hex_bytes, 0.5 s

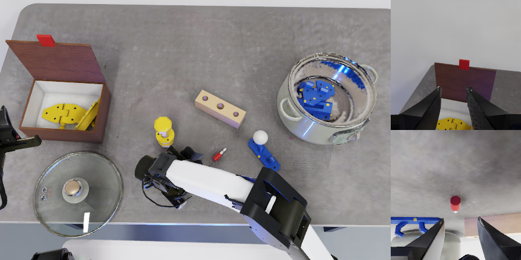R 38 833 283, 48 71 52, -71 -4 71, 34. L -347 506 257, -19 22 96, 98 0 20, 26. Camera 882, 1 91 41, 100 -1 0

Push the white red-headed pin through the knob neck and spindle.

7F57FC81381B80F8049FD800800800800800800B3A
